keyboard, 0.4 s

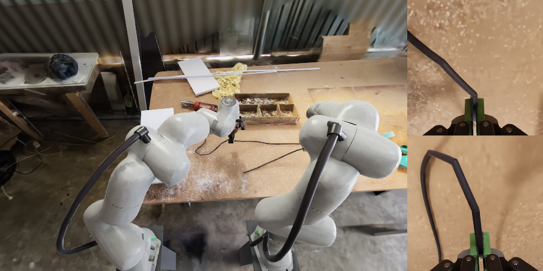R 526 1013 566, -25 97 -3, 4 -2 -100, 8. L 135 1034 643, 12 99 4, 11 -5 99, 7. Camera 1112, -2 84 55, 100 3 0

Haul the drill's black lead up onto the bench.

R> d28 f32 s7 e1 x7 L> d18 f23 s13 k1 q1 l1 x6
